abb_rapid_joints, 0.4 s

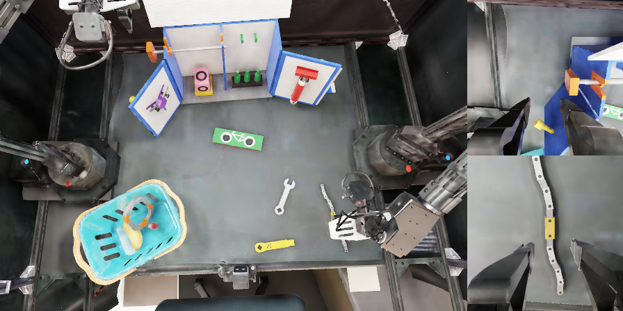R joints 53 -2 38 169 -65 -39, -182 -284 67, 24 3 -97, 11 -99 0, 34. L joints 55 -4 -8 0 101 140, 275 264 293, 0 -1 -100, 4 -100 1, 32. Camera -182 14 814, 25 -1 -97, -5 -100 -1
T_ROB_R: MoveAbsJ [52.8,-2.2,37.7,169.0,-65.2,-38.7], vmax, fine, tool0;
T_ROB_R: g_MoveTo 33.8;
T_ROB_L: MoveAbsJ [54.9,-4.0,-7.7,0.0,100.9,139.8], vmax, fine, tool0;
T_ROB_L: g_MoveTo 32.4;

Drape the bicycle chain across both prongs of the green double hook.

T_ROB_R: MoveAbsJ [52.5,2.0,39.8,168.8,-59.2,-37.1], vmax, fine, tool0;
T_ROB_R: g_MoveTo 34.7;
T_ROB_L: g_MoveTo 32.5;
